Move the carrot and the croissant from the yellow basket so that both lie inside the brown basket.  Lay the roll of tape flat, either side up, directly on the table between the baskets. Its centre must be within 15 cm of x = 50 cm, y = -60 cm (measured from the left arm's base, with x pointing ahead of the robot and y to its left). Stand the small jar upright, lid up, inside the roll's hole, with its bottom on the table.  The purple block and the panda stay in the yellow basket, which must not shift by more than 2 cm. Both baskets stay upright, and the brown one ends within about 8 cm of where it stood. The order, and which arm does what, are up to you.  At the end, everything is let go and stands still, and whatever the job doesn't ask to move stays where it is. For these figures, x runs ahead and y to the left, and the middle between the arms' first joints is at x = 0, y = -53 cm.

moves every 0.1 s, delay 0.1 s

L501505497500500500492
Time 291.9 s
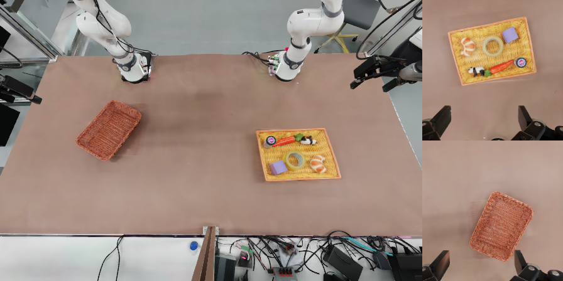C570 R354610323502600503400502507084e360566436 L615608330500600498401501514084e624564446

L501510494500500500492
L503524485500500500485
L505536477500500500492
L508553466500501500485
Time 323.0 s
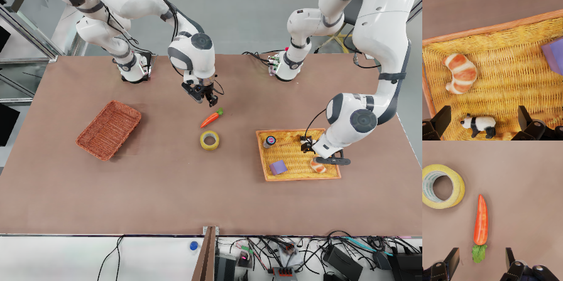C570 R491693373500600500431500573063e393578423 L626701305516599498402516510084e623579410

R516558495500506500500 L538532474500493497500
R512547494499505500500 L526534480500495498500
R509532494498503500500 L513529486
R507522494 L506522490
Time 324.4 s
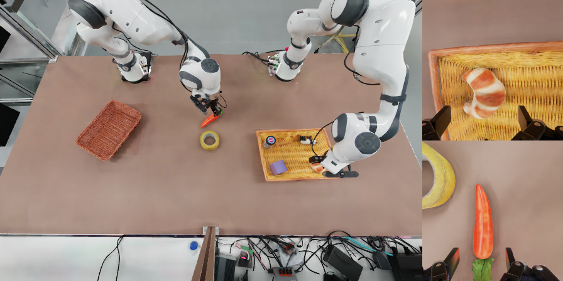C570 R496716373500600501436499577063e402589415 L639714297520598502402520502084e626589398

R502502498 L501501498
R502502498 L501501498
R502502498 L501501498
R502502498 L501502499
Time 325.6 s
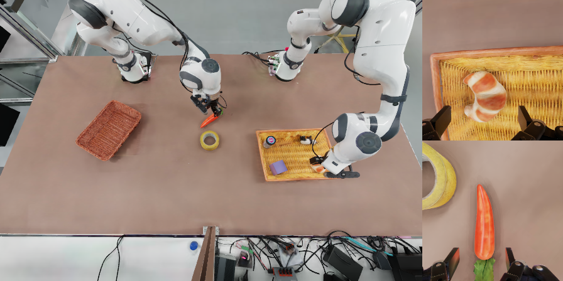C570 R496716373500600500436500577063e402589415 L640714296520598500402520501084e626589398

L499500502
L499500502
R500506499500501500500 L500506502
R500512498500503500500 L502512502500499501500
R501525498500504500500 L505524502500498501500
R501536498500504499500 L507534502500497500500
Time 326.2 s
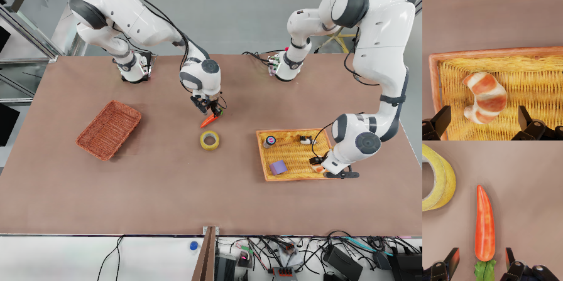C570 R496718372500600499438500578063e403590414 L640716295520598500402520501084e626590397

R502539499501503499500 L507537501
R502537500 L506535501
R502529499 L505527500
R502521499 L505520498
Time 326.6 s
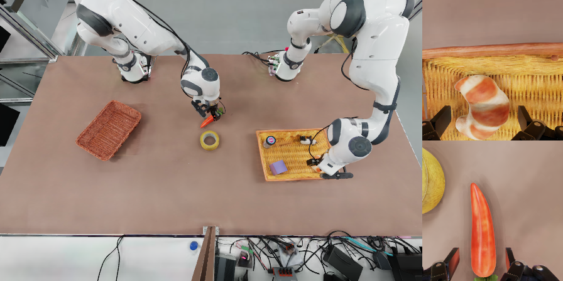C570 R496729372501600500440500580063e406595411 L642727296519598500402519500084e627595394

R502515499 L505513497
R502512499 L505510496
R502510499 L504508496
R501509499 L504508495
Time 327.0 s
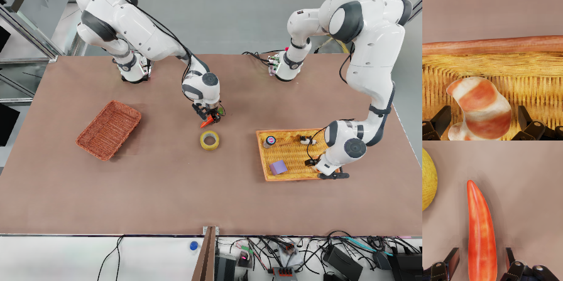C570 R496734372501600500440500580063e408598410 L643733297519598500402519500084e627597392

R501506499499500500460 L503505495499499500460
R501503499499500500460 L503503495499499500460
R501501500500500500460 L503501495500499499460
R500500500500500500460 L503504499501499499460
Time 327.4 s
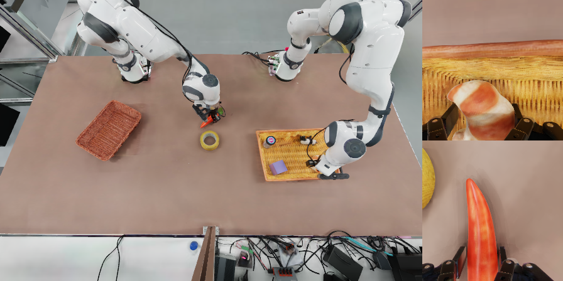C570 R496736372501600500440501580039e409599409 L643733296519598499402519499068e627598391

R499501500500501500467 L503505500501499499460
R499501500500501500469 L503505500501499499460
R499501500500500500469 L503505500501499499460
R499501500500500500469 L503505500
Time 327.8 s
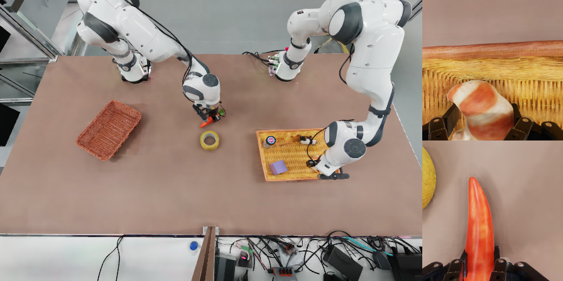C570 R497736372501600500440501580031e409599410 L643733296519598499402519499067e627598391

L503505500
L503505500
L503505500
L503505500
R499495500 L502498501
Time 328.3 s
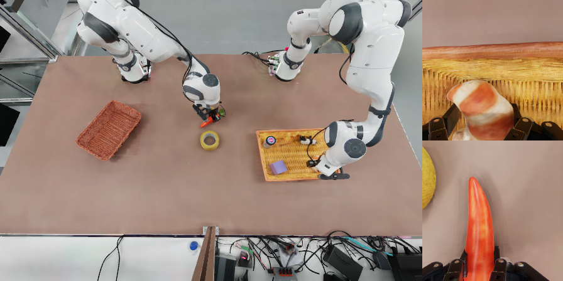C570 R497736372501600500440501580031e409599410 L643733296519598499402519499067e627598391

R498490500 L502491502
R498476501 L501473502
R497461501501500501490 L500455503
R495440502 L494429505
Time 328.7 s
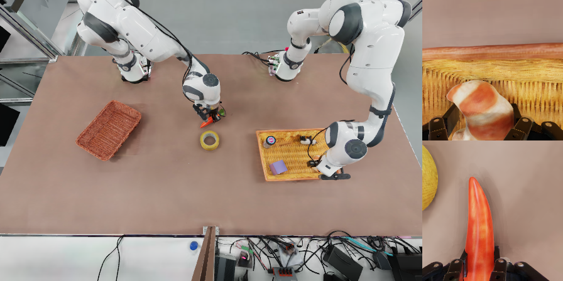C570 R497735371501600499440502580031e408598410 L644732296520598500402520498067e627597392

R492423505 L487407508
R474417506502501502490 L463406521500502501490
R455419506503501502490 L441414534500503502490
R430437506503502502490 L421439549501504502490
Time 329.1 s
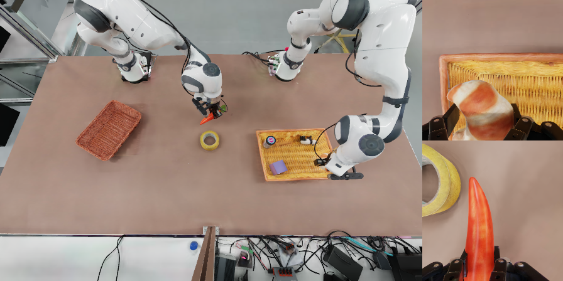C570 R498717369501600497442503581031e403590415 L642713295521598500402521498067e626590398

R413454507503503502490 L412459559501504502490
R402471509503504502490 L410476563501504502490
R400481510503504501490 L413484564501504501490
R402488510502505500490 L417486562500504500490
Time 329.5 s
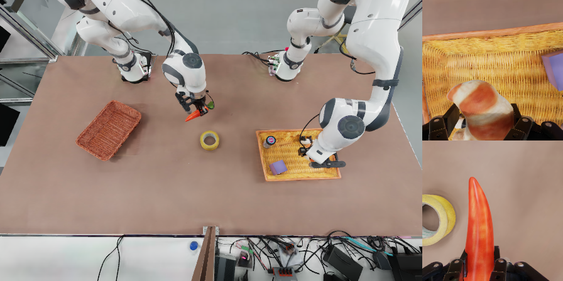C570 R477704365500600499446501584031e391577423 L616703306520598500402520501067e620580409

R404491510501505499490 L419486560500504500490
R405493509500506499490 L420485559499505501490
R406493507500507499490 L421485558499505501490
R406492506500507499490 L422485558499505500490
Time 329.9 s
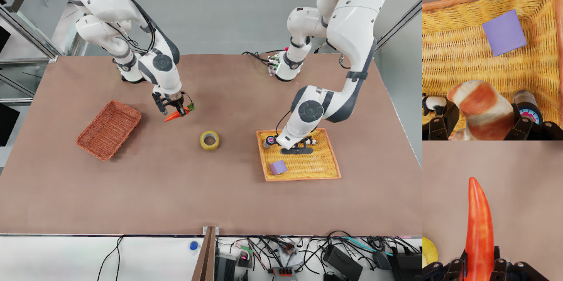C570 R451703364499600500451500587031e380570432 L589703320519598500402519504067e613576415

R407491505500507499490 L423485557499505500490
R409491505499507499490 L423485556500505500490
R410492505499508499490 L424485556500505500490
R411492506499508499490 L425485554500505500490
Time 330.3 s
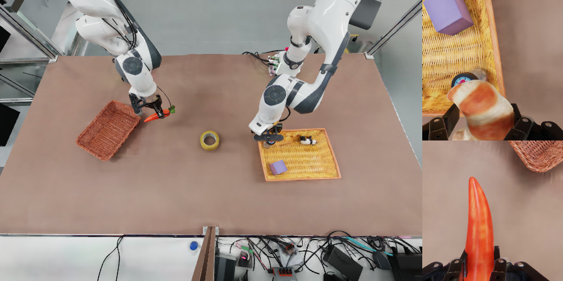C570 R424703362499600500459499591031e373566441 L563703334519598499402519508067e607575419

R412493506500508498490 L424485552500505499490
R414493506500507498490 L423486550500505499490
R415494505499507498490 L421489547500505499490
R417496505499506498490 L419496544500505500490
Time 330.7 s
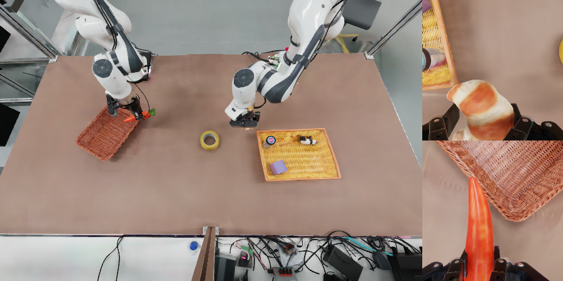C570 R397703360498600501467499594031e367564447 L538701349519598498403519512067e601576422

R418498505499506498490 L418502543500504500490
R420502505499505498490 L420513541501504499490
R423505504499505499490 L422521540501504499490
R433510504499504499490 L434531533501504499490
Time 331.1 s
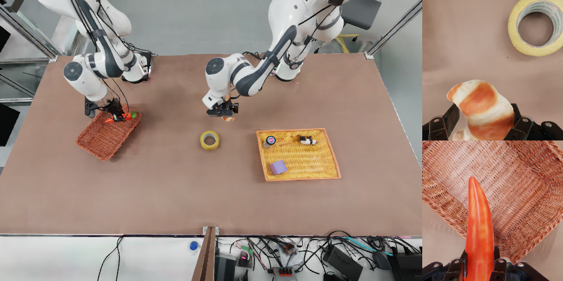C570 R372704358500600501474499597031e363563449 L514704363519598496403519515067e591581421

R443516504499503500490 L445538527501503500490
R458522504 L463539518501503500490
R470528504 L474536510
R482526504 L483524504
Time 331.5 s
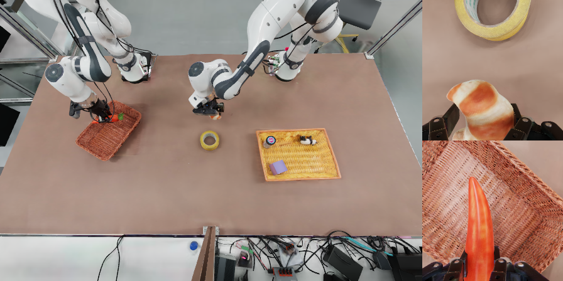C570 R354707357500600499479501598031e360564446 L499719371520598497404521518067e580591417

R490523505 L488513501
R494514505 L491500501
R496507504 L492491502
R496501503 L493487503
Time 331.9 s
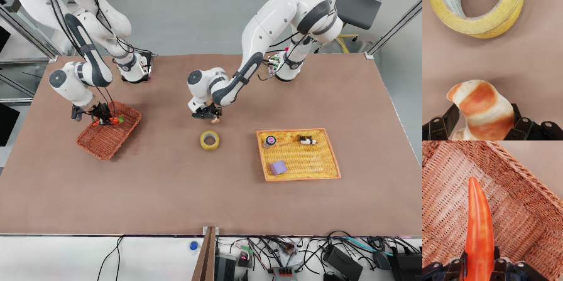C570 R352714358500600500479500598031e360565440 L498727371521598498404521518067e576597414

R496499503 L493486503
R496499503 L494487504
R496499503 L494487504
R496499503 L494487504
R496499503 L494487504
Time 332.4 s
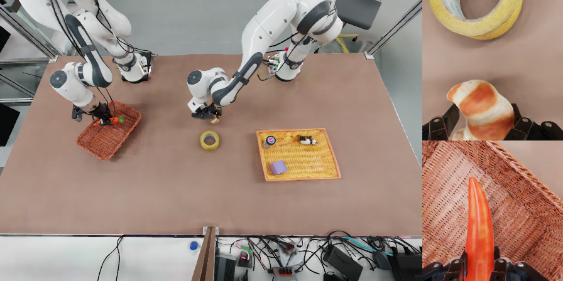C570 R352714358500600500479500598031e360565440 L497727371520598497404520518067e576597414

R497499503 L494488504
R498499503 L495488505
R500499503 L495488505
R501499503 L495488505
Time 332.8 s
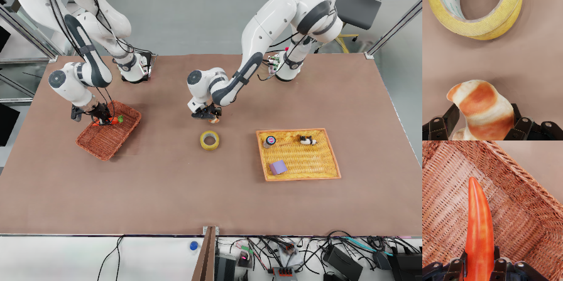C570 R351714358500600500478500598031e360565440 L497727371520598497404520518067e576597414

R501499503 L495488505
R501499503 L495488504
R501499503 L496488504
R501499503 L498489503
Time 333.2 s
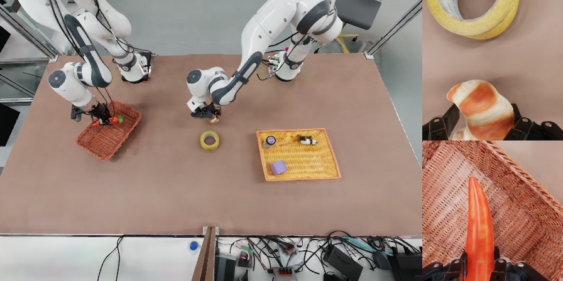C570 R351714358500600500478500598031e360565440 L496726371520598497404520518067e576597414

R501499502 L500491502
R502498502 L501492501
R502498501 L502493502
R502498501 L503495502
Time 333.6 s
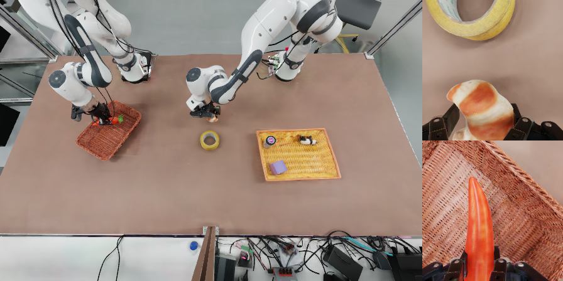C570 R351714358500600500478500598031e360565440 L495725371519598496404519519067e576596415

R501498501 L503497503
R501498501 L504498503
R501498501 L504499503
R501498500 L504499503
R501498500 L504499504
R501498500 L503499504
R501498500 L503499504
R501498500 L504499504
R501498500 L504499503
R501498500 L504499503
R501504500 L503502503
R501510499 L503506503
R500524498 L502513503
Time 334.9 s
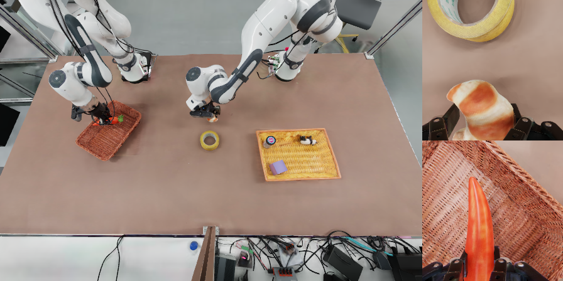C570 R351714358500600500478500597031e360565439 L495724371519598496404519519067e576596415

R500536496498501500490 L501520502
R500543495 L500523502
R500546496 L499524502
R500541496 L498522501500500501490
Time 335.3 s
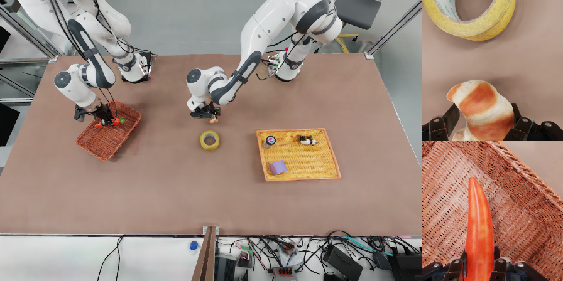C570 R351720359499600497477503597031e359566435 L496728371519598496404519519067e575597414

R500536495 L497519500
R500529494 L497516500
R499525492 L498514500
R499520492501501499534 L498511500500500501518
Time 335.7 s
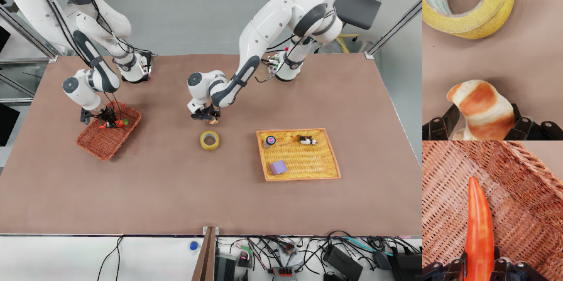C570 R351728359499600497478502597031e359569427 L496732371518598496404519519067e574599414

R499516492501501499534 L498509500500500501518
R499513492501501499534 L498507500500500501518
R499512492501500500526 L498506500500500500513
R499512493501500500514 L498505501
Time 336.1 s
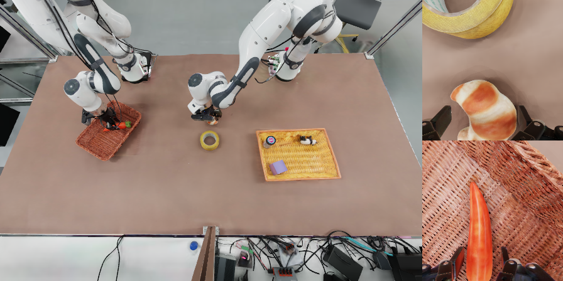C570 R351729359500600498478502598057e359570425 L495734371518598496404518519084e574600413

R499512494 L499505501
R500506495 L499502501
R500500496 L500498501
R500484497502500500500 L501489502
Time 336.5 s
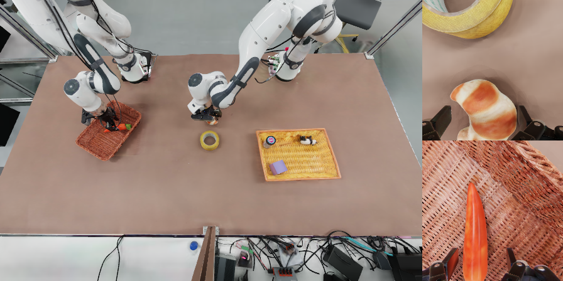C570 R351729359500600497478502597065e359570425 L495734371518598496404518519084e574600413

R500468499503500499500 L502480502501500499500
R505445501503499500500 L503466503
R510427502502498500500 L504455505
R532426504501494500505 L508443505
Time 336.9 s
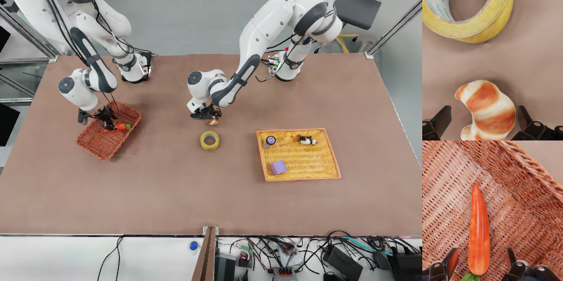C570 R351721358500600499478501597065e359567433 L495729370518598494403518519084e575597414

R552432507500491500505 L512437505503501499500
R573452511500488501508 L525439500505502500500
R584470513501487501500 L537444495506504501500
R589488515502485500506 L552458490506505502500
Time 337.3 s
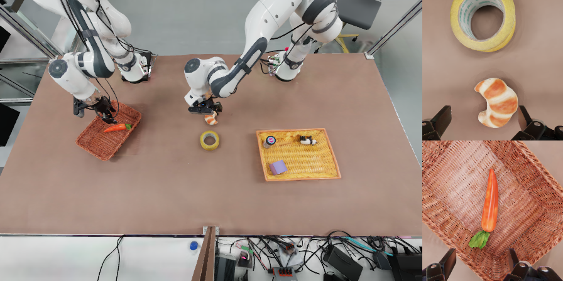C570 R366701358500600498467502594072e362563452 L496711367518598491404520519084e580590418

R590497513502484499500 L561468487507505503500
R589502511503483499506 L566480487507506503500
R590502509503483499500 L564487486506507505500
R592502506503482499507 L562494486506507506500
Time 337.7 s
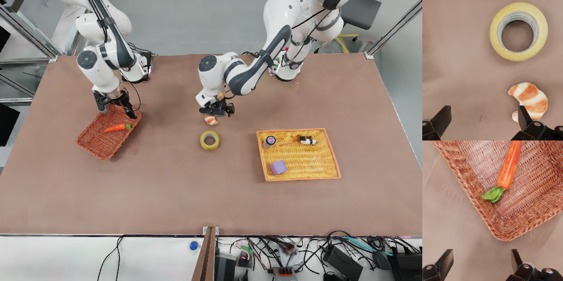C570 R392698363499600497448502586078e366563457 L512701358517598493405518524084e591581421

R594504504504481499500 L561497486505508506500
R596507503504480499505 L560499485505508506500
R597509503505479499500 L559499484505508507500
R598510502505479500500 L559499483505508507500
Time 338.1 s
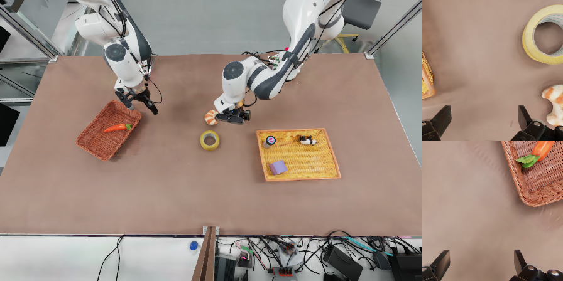C570 R418696367500600495430503572084e369563454 L531700349513599494406514531084e600576422

R597511502505478501500 L559499482504508507500
R596512501505479501500 L558499481504508507500
R597513500504479501500 L557500481504508507500
R597516500504481501500 L554501481503507507500
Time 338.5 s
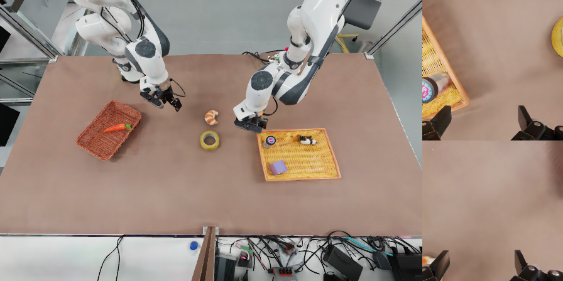C570 R445696369501600496415503553084e376566444 L549700340509600496408509539084e607573423

R597519501504482501500 L552502481503507506500
R595526501504484502500 L547504484503506506500
R593533501504485502500 L542505486503506506500
R582542500504487502500 L534507489503505506500
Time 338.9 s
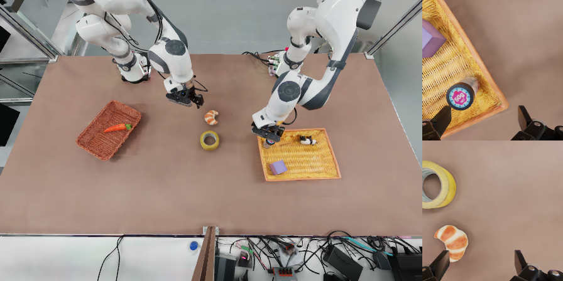C570 R471697372502600497406503533084e385571432 L567701331505600498411506545084e612573421

R571549499504489502500 L528509490502504505500
R552553497503492502500 L520512493502503505500
R537553496502495503500 L513515495502502505500
R522545494502498503500 L505516498502502504500
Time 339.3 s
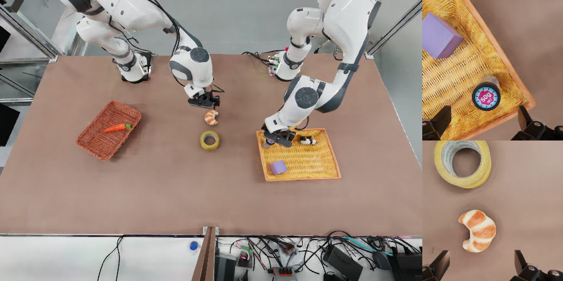C570 R490706373502600499402502520084e395581421 L577702327504600499412504548084e615573420

R515537494 L501516500502501504500
R510527494 L497512502502501504500
R508520495 L497509502501501504500
R507516497 L497506502501501504500
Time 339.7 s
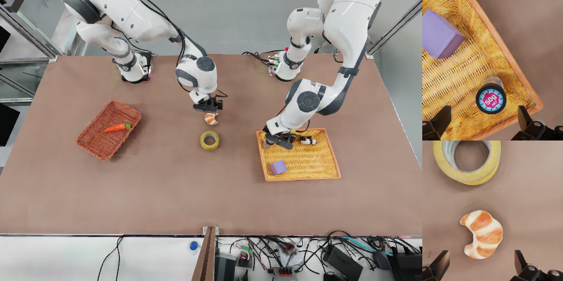C570 R493713373501600501402501518084e400586416 L579705326504600499412503548084e615574418

R507516497 L497504502501501504500
R506516498 L498504503501501504500
R506516498 L498504503502501503500
R506516498 L498504503502501503500
R506516498 L498504503502501503500
R506516497 L498504503502501503500
R506516497 L498504503502501503500
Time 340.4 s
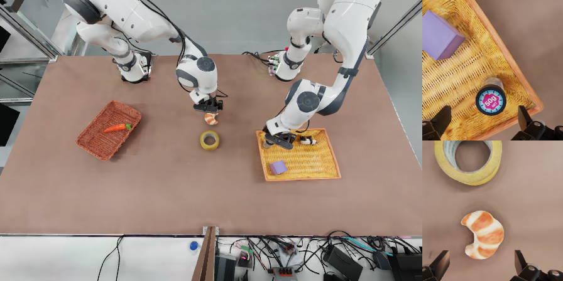C570 R493713373501600500402501518084e400586416 L578705326503600499412503548084e615574418

R506515498 L498504503502500503500
R505514498 L499503502
R505512498 L499502501
R504511499 L498501501
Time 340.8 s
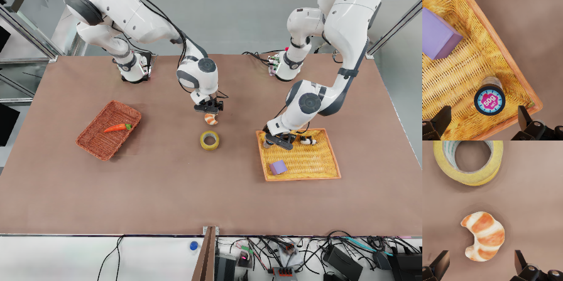C570 R494715372501600500402501518084e401587416 L579706327501600500413501548084e615574418

R504508499 L497500501
R503507499 L497500501
R502506498 L498500501
R502507499
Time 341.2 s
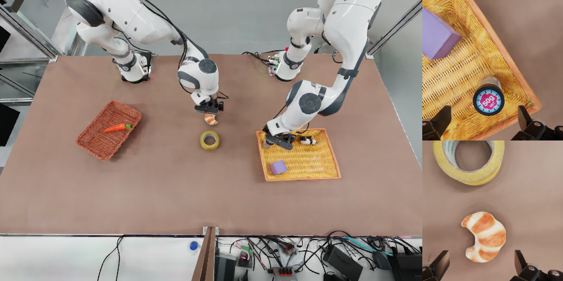C570 R494716372501600500402500518084e401588415 L578706327501600501412500548084e615574418

R502507499
R502507499
R502507499
R502507499
R502506499
R502504500
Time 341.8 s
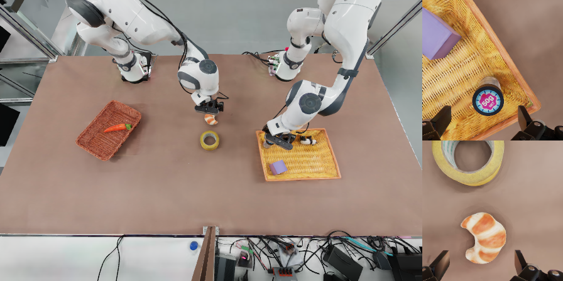C570 R494716372500600500402500519084e402588415 L578706327500600501412500548084e616574417

R501502500
hold
hold
hold
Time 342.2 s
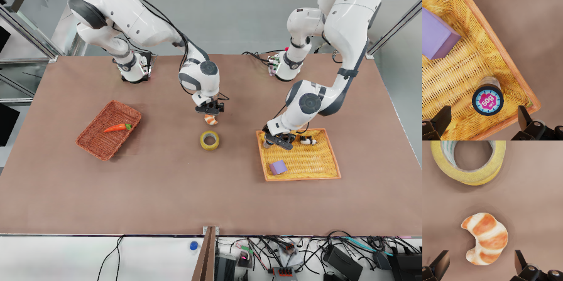C570 R495718372500600500402500519084e403589414 L578706327500600501412500548084e616575417

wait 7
R497504499499499500500 L500504500
R495510498499497500500 L500509501
R494523497500495499500 L500518501
R494536498500494499500 L499526501499500500500
R496542499501494498500 L500527500
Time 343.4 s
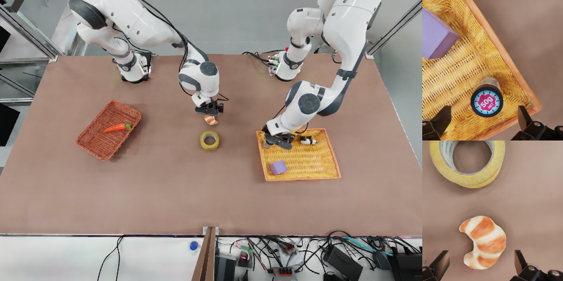C570 R494720371499600499402499518084e403590414 L578709328500600500413500548084e615575417

R499542501501495498500 L500525499
R501535502501496498500 L502521498
R502528501500497499500 L503518497
R503520500500497499500 L504515496
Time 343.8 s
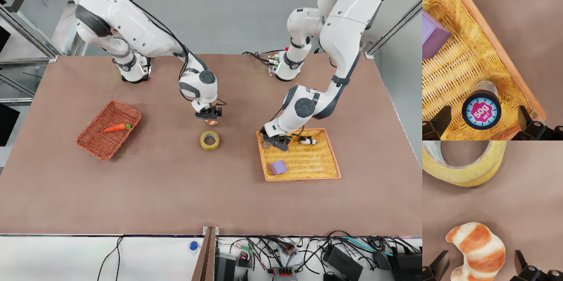C570 R492731371499600500401499515084e405595411 L577716328498600500413498548084e615577413

R504516499 L504513496
R505513499 L504510496
R505512498 L504507496
R505510498500499498460 L504505496499501497460
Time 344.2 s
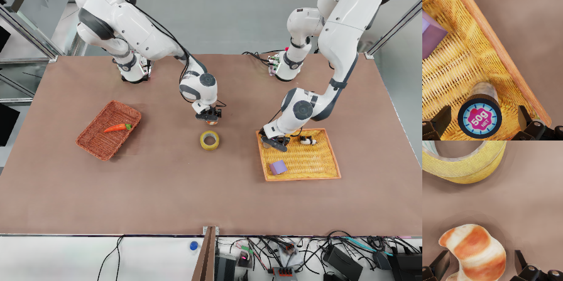C570 R492735371499600499401499514084e407597410 L577720328498600501412498548084e615579411

R505508498500499498460 L505503496499501497460
R504507498500499498460 L505502496499501497460
R504506498500499498460 L505502495499501497460
R503506499500499498460 L505502496499501497460
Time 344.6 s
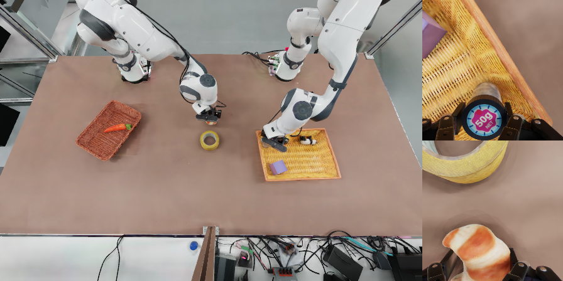C570 R492736371499600499401499513068e407597410 L577720328498600501412497548051e615579411

R503506499500499499460 L505502496499501497460
R503499499501499499460 L505499496499501497460
R502491500 L505495496499501497460
R502470500 L505486497499501497490
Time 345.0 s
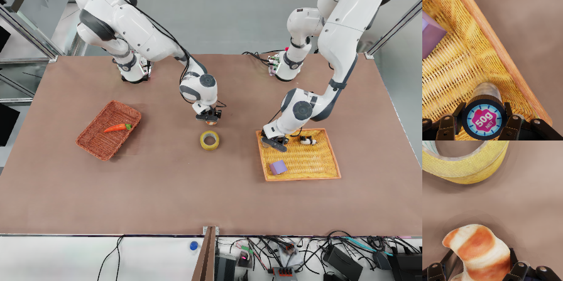C570 R492736371500600499401500513068e407597410 L577720328498600501412497548050e615579411

R500450502 L505476497499501497490
R488426501 L505461498499501497490
R476409501 L505449499500501497490
R446417496503500500490 L500437502501501497490
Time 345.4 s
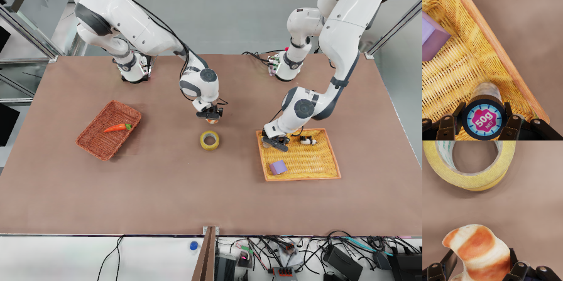C570 R494723369500600498401501514068e403592413 L577716327498600499412498548050e615577413

R419434494 L493430503
R398460492502501501490 L474438504501502498490
R388480492502502501490 L459448505501503498490
R389492493502503500490 L444465506502504498490
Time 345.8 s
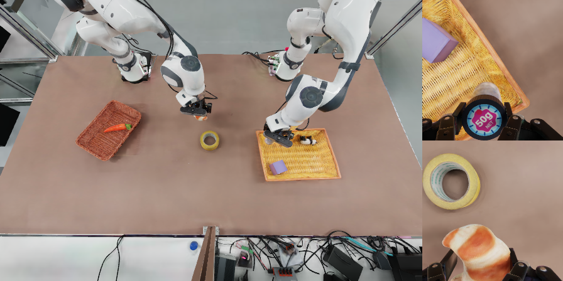C570 R475704362499600498401499515068e390578421 L573698327499600499414500550050e615572421

R393497492502503498490 L436477506502503498490
R396498490501503497490 L433486504502503498490
R397497488500503497490 L433492501502503498490
R398496487499503498490 L434497498502504497490
